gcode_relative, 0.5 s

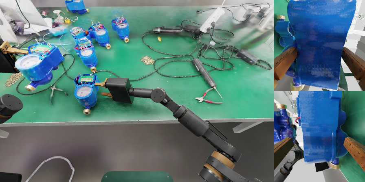R 550 171 83, 22 96 -17, -3 -17 -99, 68. L 573 417 247, 6 -97 -22, 2 -22 98, 60. Base. Head 0 55. Camera 192 0 587, 57 0 -82, 0 -100 0

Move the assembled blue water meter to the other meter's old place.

T1 G91 G1 X-3.3 Y-7.5 Z26.0 A0.6 B-0.3 C0.3 S45.8
T2 G91 G1 X0.0 Y0.0 Z0.0 A0.0 B0.0 C0.0 S19.0
